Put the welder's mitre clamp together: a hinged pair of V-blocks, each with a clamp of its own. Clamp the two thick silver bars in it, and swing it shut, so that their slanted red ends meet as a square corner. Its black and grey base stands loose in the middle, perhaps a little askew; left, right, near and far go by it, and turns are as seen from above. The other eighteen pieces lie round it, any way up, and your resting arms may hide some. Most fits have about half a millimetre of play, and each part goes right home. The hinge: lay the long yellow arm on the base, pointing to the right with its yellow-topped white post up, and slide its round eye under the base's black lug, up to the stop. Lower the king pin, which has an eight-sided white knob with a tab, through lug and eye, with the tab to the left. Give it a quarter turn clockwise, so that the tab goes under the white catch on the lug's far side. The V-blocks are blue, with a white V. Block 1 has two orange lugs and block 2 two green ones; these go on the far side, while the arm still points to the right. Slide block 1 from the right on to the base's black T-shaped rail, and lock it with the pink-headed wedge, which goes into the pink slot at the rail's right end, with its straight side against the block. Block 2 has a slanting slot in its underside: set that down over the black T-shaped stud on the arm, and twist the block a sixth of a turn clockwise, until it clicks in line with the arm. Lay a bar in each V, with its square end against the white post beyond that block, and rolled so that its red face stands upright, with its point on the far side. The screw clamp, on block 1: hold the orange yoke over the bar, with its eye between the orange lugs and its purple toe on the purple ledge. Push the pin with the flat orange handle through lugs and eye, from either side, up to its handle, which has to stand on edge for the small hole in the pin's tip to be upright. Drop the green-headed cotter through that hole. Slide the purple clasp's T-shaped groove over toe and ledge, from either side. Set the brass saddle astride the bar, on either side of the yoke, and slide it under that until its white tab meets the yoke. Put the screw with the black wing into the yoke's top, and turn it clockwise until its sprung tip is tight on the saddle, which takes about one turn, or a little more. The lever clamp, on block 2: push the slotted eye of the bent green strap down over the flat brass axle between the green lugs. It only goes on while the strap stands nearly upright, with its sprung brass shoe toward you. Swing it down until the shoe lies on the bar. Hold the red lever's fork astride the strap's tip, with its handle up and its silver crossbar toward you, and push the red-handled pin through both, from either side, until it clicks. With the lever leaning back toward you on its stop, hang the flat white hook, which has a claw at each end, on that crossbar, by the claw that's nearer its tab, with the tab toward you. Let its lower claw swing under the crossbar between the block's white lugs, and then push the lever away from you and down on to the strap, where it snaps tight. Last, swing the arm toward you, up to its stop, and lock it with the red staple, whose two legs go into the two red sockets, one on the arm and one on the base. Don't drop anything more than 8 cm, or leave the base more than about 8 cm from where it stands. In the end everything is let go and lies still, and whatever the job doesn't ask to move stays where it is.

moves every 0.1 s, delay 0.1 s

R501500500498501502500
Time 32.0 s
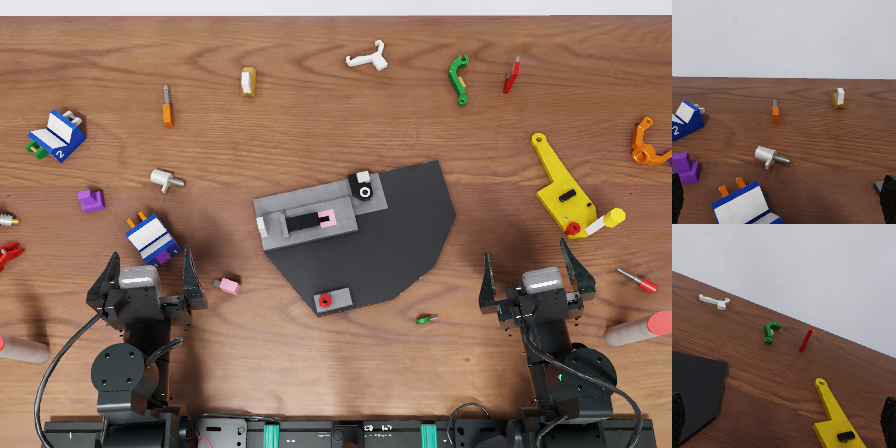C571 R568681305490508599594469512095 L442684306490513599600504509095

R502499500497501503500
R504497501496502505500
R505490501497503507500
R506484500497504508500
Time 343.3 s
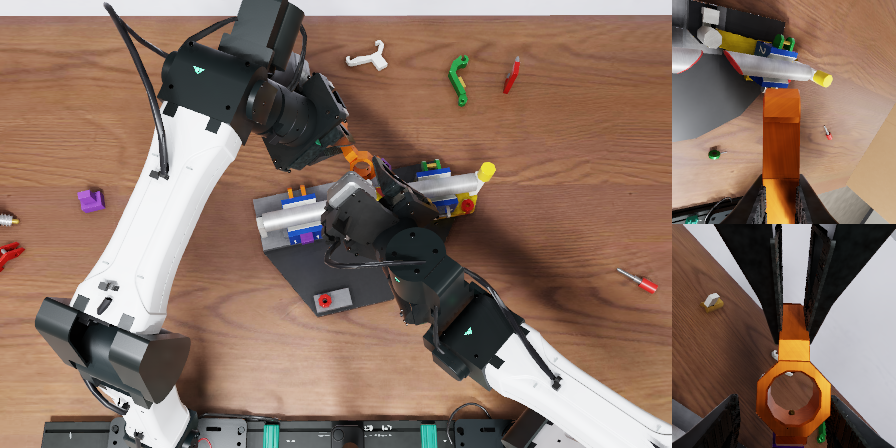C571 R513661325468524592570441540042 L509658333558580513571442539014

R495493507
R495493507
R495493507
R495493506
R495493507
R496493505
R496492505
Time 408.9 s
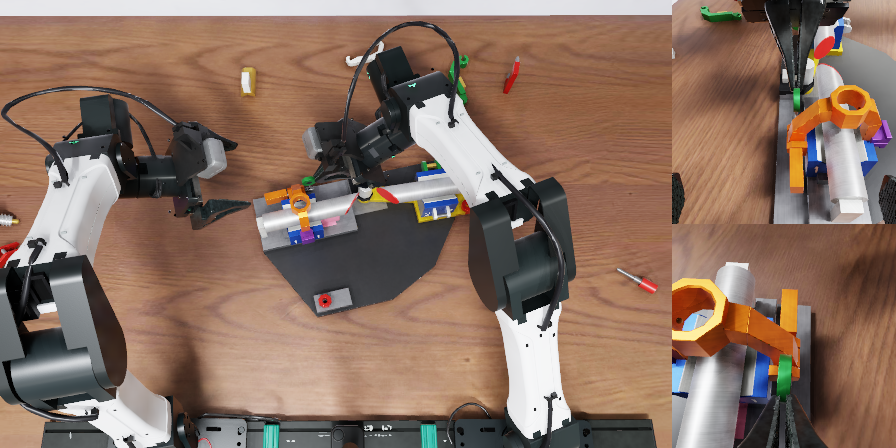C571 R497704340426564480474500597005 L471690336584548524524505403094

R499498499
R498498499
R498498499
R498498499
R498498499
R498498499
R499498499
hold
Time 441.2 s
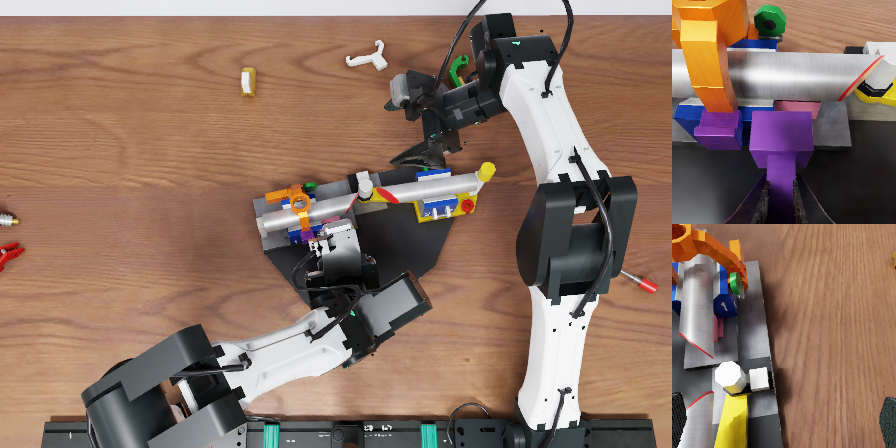C571 R525694354420560494495503600094 L503710314482560578597499524011

R505481502504501500500 L498505500498501501490
R505481502504501500500 L498505500
R505481503504501500500 L498505500
R505481503505502500500 L498505500
R504481504505501500500 L498505500
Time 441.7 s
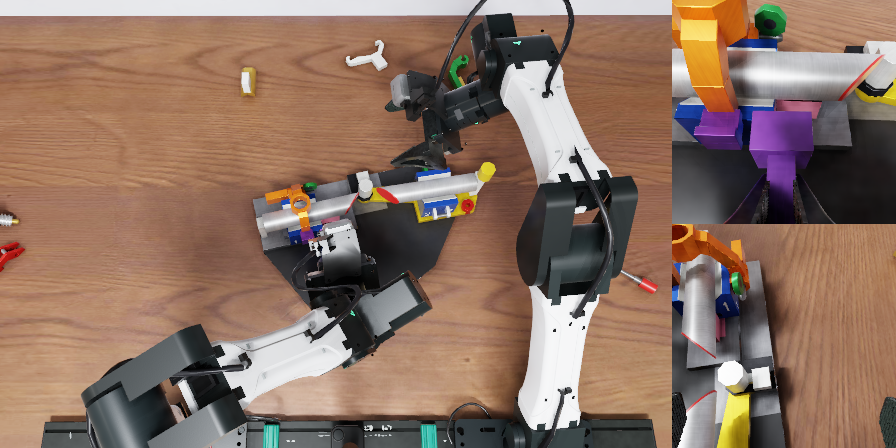C571 R525694353420560494495504600094 L503710314481560578597499524012

R504482503504501500500 L498505500
R504482503505501500500 L498504499
R504482504505501500500 L499503499
R504482504505501500500 L500502499
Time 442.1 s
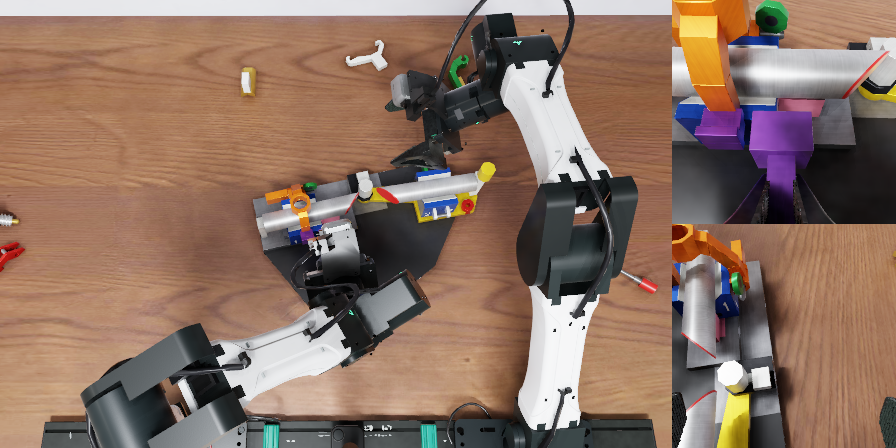C571 R525694353420560494495504600094 L503710314482561577597500523012

R504482504505501500500 L500502500
R504482504505501500500 L500502500
R504482504505501500500 L500502500
R504481504505501500500 L500502500
R504483503505501500500 L500502500
R502485502504501500500
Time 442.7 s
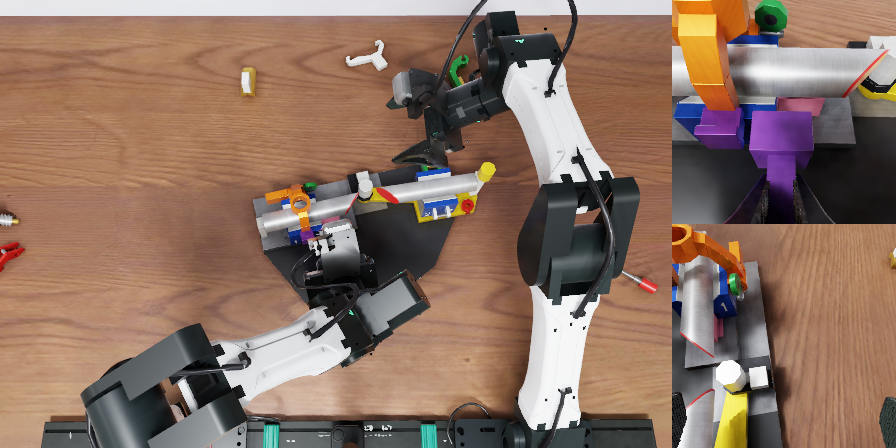C571 R526692354420560495496503600094 L503710313482561577597500523012

R501489501503501500500
R501491500
R501492500
R501492500
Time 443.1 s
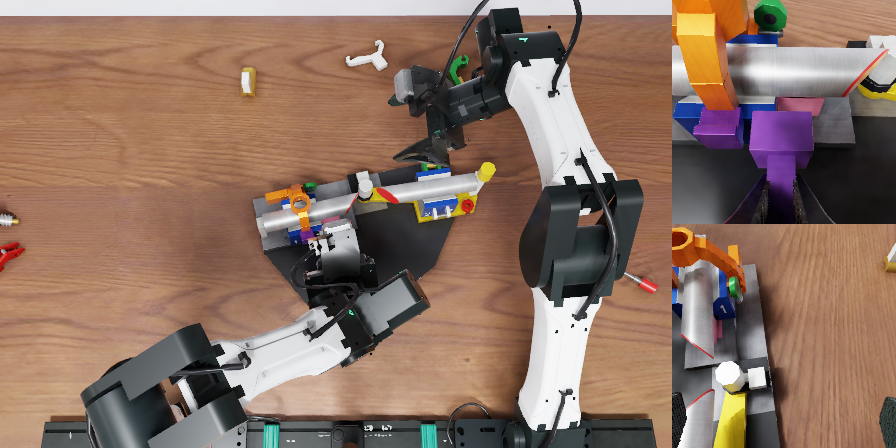C571 R526691354420560496496502600094 L503710314482561577597499523012

R501493500
R501493500
R501493500 L499502500
R501493500 L498502500
R501493500 L497502500
R501494500 L497502500
R501497500 L498502500
L498502500
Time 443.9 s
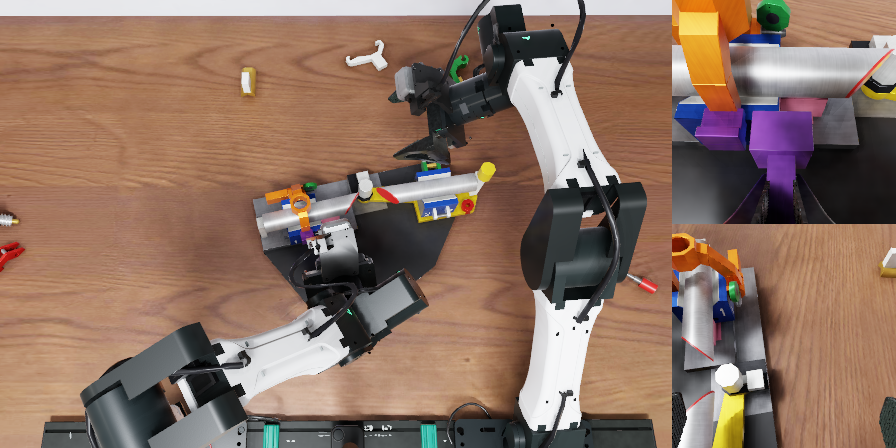C571 R526689354420560497496499600094 L502711314482561577597500523012

R501502499 L498501500
R501503499
R500503499
R500503499
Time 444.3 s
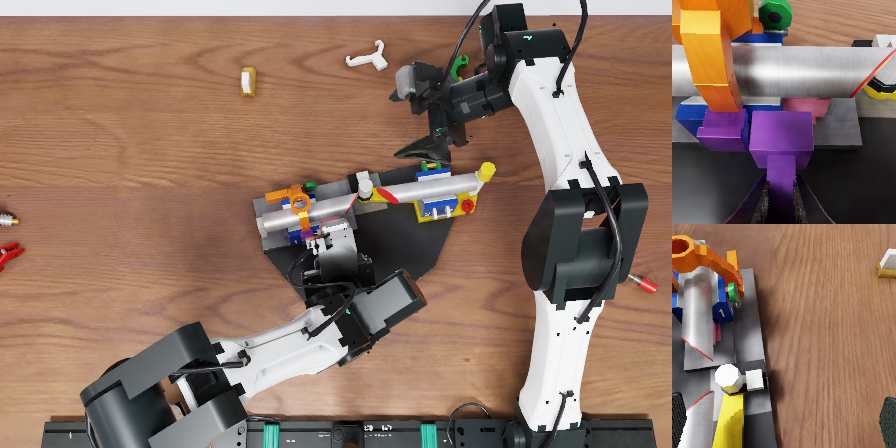C571 R526689354420560498497500600094 L502711314481561577597500523012

R500503499
R500503499
R500503499
R500503499
R500503499
R500503499
R500502499
R500502499
R500503499
R500502499
R500502499
R500502499
R500502499
R500502499
R500502499
R500502499
R500502499
R500502499
R500502499
R500502499
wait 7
L499500500
L498500500
L498499500
hold
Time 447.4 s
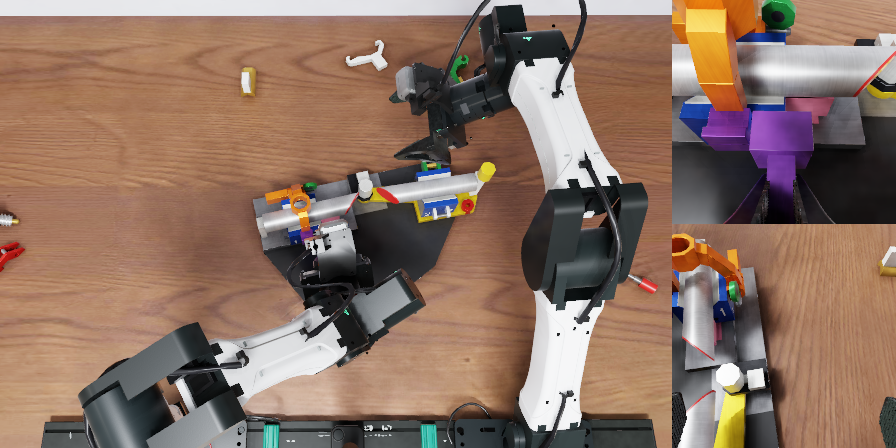C571 R527689354420560497497500600094 L501711314481561577597500523012

hold
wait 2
L499501500
hold
L499500500
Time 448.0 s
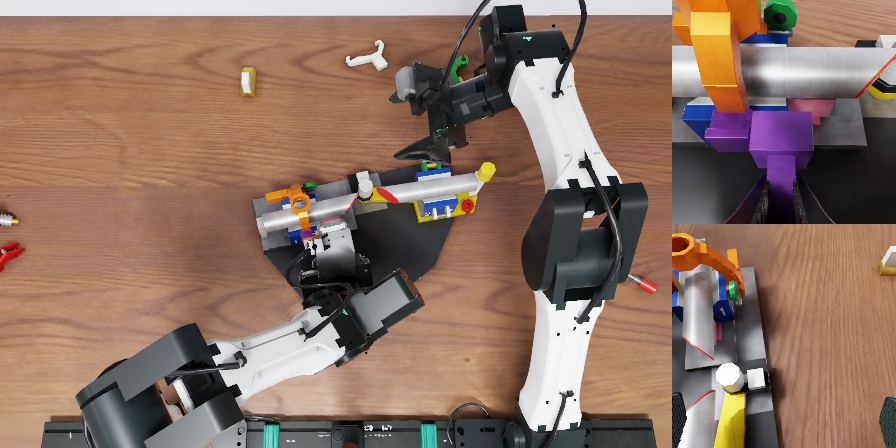C571 R527689354420560497497500600094 L501711314481561577597500523012

L499500500
L498499500
hold
L499500500
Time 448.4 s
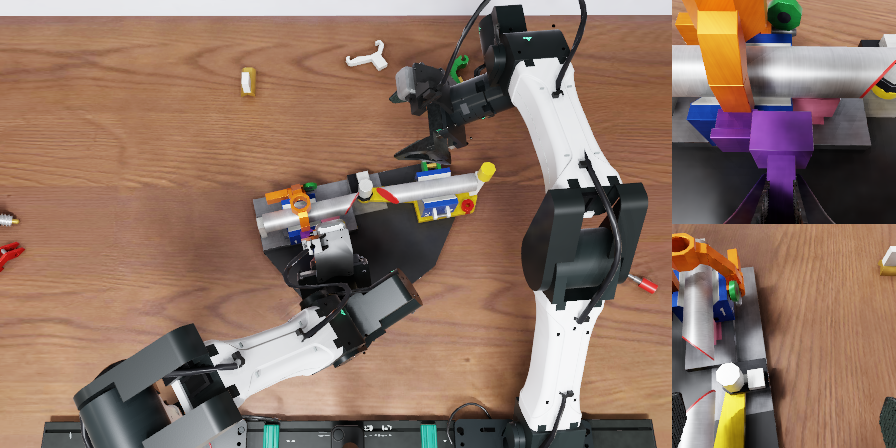C571 R527689354420560497497500600094 L500711314481561577597500523012

L499500500
L498500500
hold
hold
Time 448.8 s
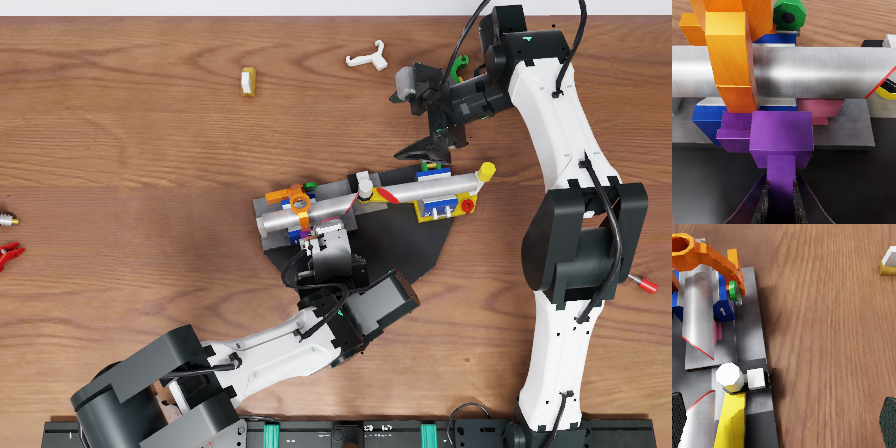C571 R527689354420560497497500600094 L500711314481561577597500523012

hold
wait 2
L499500500
hold
L498500499
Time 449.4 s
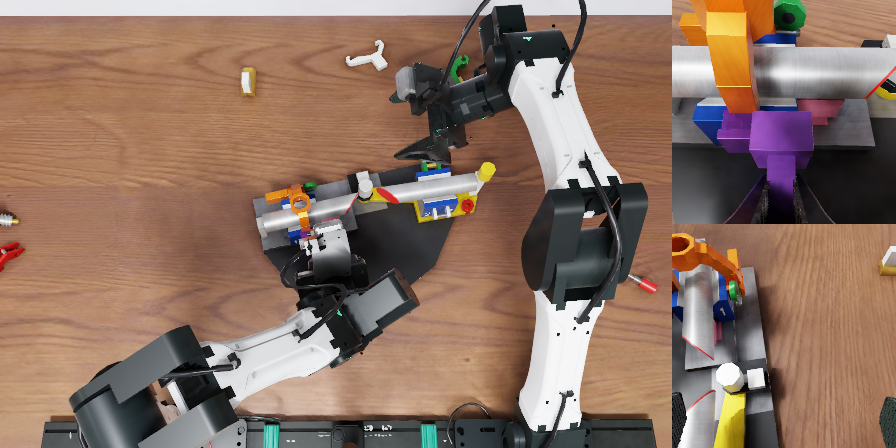C571 R527689354420560497497500600094 L500711314482561577597500523012

L498500499
L498500499
hold
hold
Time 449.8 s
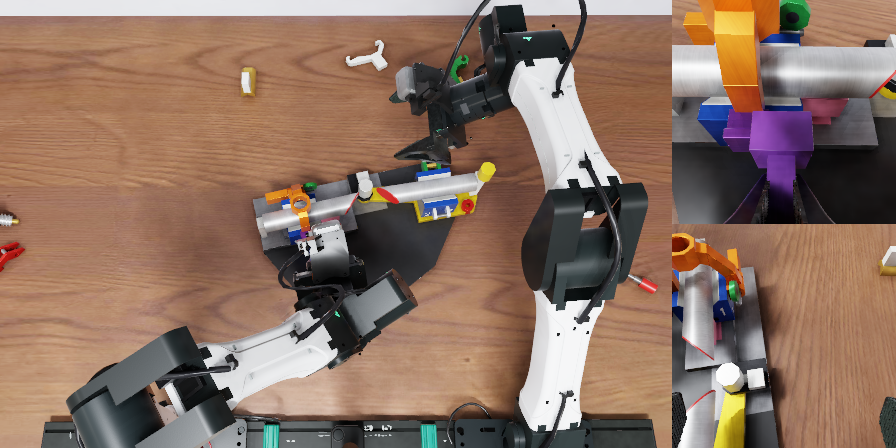C571 R527689354420560497497500600094 L499711313482561577597500523012

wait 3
L495500500500500502490
L491501499500499503490
L489501499501499503490
L489501499501498503490
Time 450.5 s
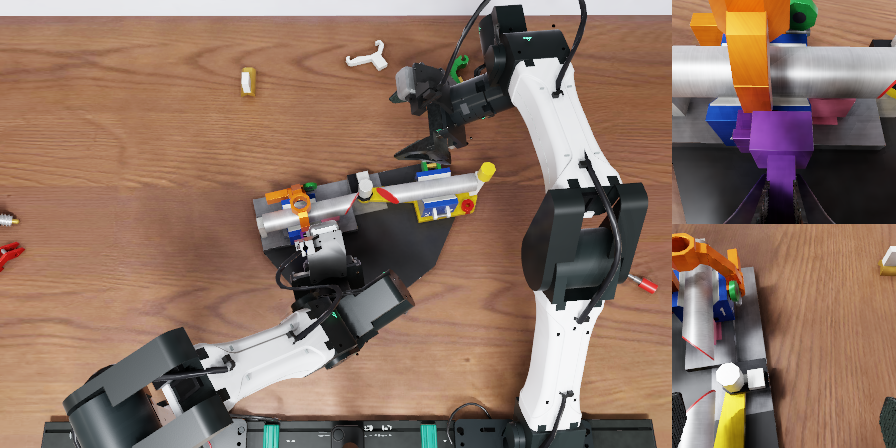C571 R527689354420560497497500600094 L497711313481561577597501523012

L489501499501498503490
L488501499
L487501499
L490501499
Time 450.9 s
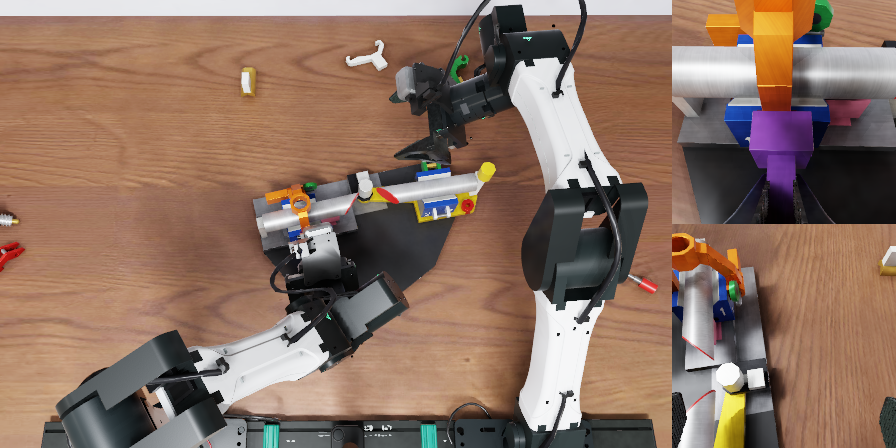C571 R527689354420560497497500600094 L496711313481561577597501524012

L491501500
L491501500500499503490
L491501500500498503490
L491501500500498503490
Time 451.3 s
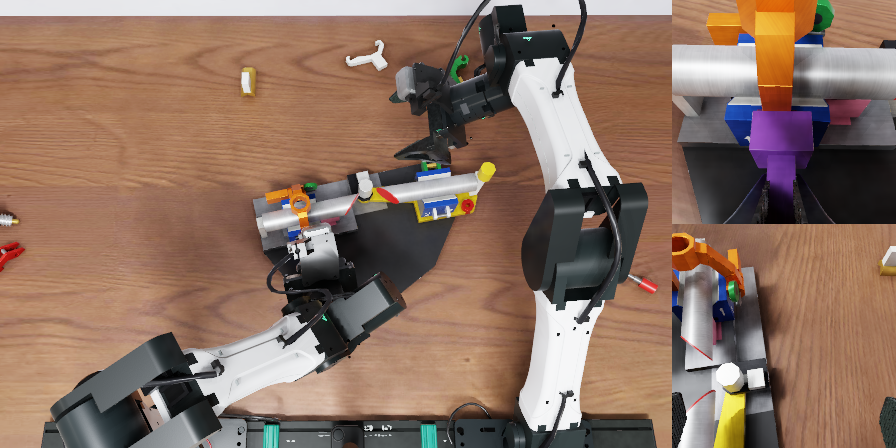C571 R527689354420560497497500600094 L495711312482561577597500523012

L492501500501498503490
L491501500500498503490
L491501500500498503490
L491501500501498503490
L491501500501498504490
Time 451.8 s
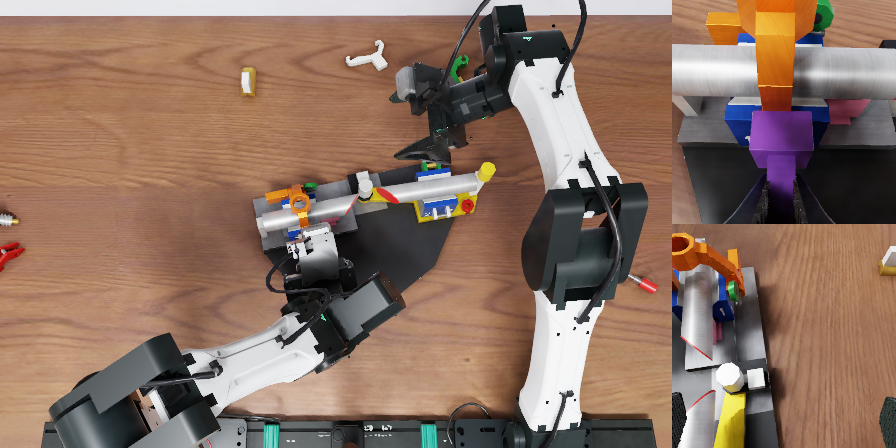C571 R527689354420560497497500600094 L495711312482561577597500523012

L491501500501498504490
L491501500501498504490
L491501500501498504490
L491501500501498504490
L491501500501498504490
L491501500501498504490
L492501500501498504490
L492501500501498503490
L493501501501498503490
L493501501501498503490
L493501501501498503490
L493501501501498503490
L493501501501498503490
L493501501501498503490
L493501501501498503490
L497500500500499501490
L501500499500501499490
L501500499500501499533
L500500499499501500533
L502500499499501499522
L510498500499502497500
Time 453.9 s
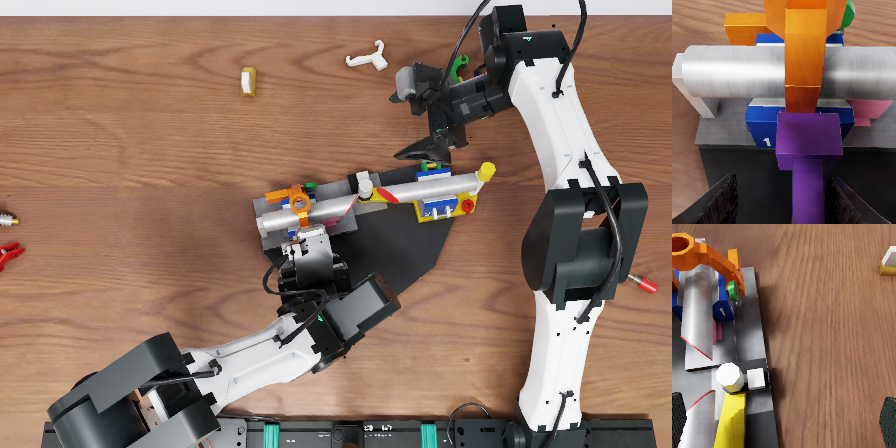C571 R527689354420560497497500600094 L492712312478560577597504525043

L511499499499503496500
L512499499498503496500
L514495493498503496500
L517490487498503495500
